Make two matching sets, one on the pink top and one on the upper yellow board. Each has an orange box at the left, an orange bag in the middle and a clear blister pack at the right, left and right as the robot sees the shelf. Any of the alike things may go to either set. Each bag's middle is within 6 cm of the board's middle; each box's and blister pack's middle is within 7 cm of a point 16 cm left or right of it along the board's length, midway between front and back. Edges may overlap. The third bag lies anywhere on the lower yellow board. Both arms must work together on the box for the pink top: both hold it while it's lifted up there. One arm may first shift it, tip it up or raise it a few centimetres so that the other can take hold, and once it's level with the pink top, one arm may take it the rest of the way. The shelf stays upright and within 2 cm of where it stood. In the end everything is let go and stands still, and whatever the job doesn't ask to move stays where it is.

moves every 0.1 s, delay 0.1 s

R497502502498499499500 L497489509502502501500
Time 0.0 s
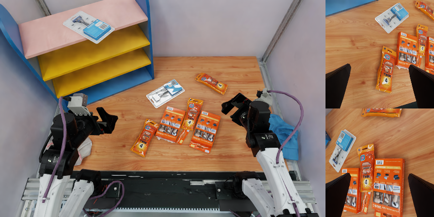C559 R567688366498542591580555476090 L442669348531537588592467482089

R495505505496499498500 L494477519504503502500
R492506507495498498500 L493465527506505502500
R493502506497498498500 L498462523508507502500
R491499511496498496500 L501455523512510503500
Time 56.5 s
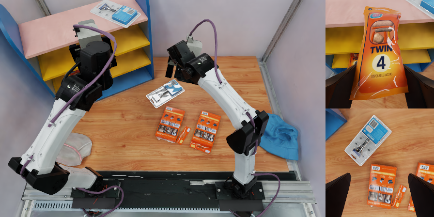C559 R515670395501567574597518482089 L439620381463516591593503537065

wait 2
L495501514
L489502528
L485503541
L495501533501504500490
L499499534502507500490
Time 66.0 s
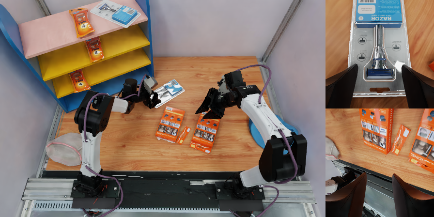C559 R534696364444576532572564473041 L490729411576539551556500417067

L503504501
L503504499
L502504499
L503504499
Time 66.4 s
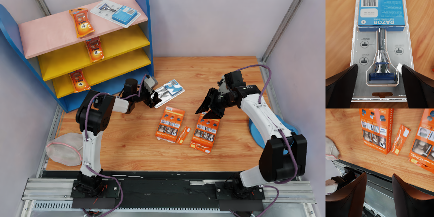C559 R534696364444576532572564473041 L490729412576538552556501417067

L502504499
L502504498499499500460
L502504498498499500460
L502504497498500500460
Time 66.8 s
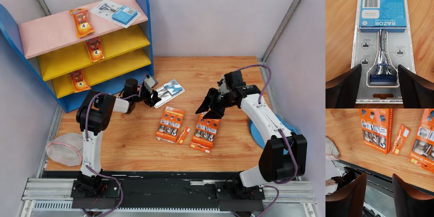C559 R534696364444576532572564473041 L490729412576537553557501418049

L500504497498500500460
L500504497498500500460
L500504497498500500460
L500504497
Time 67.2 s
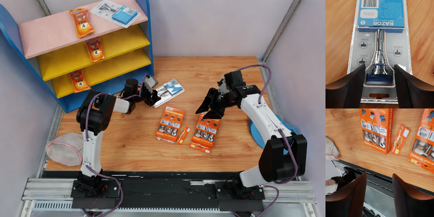C559 R534696364444576532572564473041 L490729412576537554558501418043

L500504497
L499499496
L499493496
L497482494499499500490
L496470492499498500490
L495458487499494500490
L494447485500490500490
L494438484503484500490
L494430487507479499490
